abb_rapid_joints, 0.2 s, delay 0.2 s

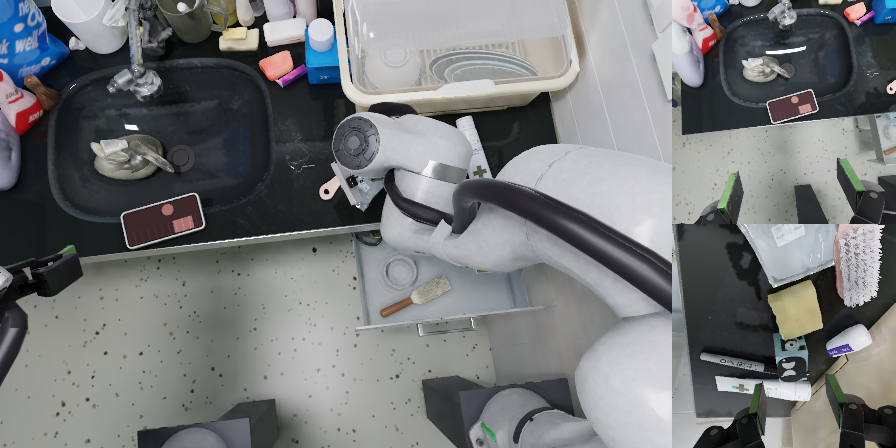R joints 5 19 17 -129 -54 138 -49, 526 -174 84, 23 -40 -89, 91 42 4, 58. L joints 6 -63 6 -161 2 125 9, 344 363 396, 46 1 -89, 2 -100 0, 87. Camera 225 14 990, 20 -2 -98, -11 -99 0
T_ROB_R: MoveAbsJ [4.6,18.7,16.9,-129.4,-53.5,138.2,-48.7], vmax, fine, tool0;
T_ROB_R: g_MoveTo 57.9;
T_ROB_L: MoveAbsJ [6.0,-62.9,6.0,-160.5,1.9,125.2,9.4], vmax, fine, tool0;
T_ROB_L: g_MoveTo 87.4;

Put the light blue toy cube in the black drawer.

T_ROB_R: MoveAbsJ [5.3,21.1,15.6,-128.1,-56.0,137.6,-43.9], vmax, fine, tool0;
T_ROB_R: g_MoveTo 58.0;
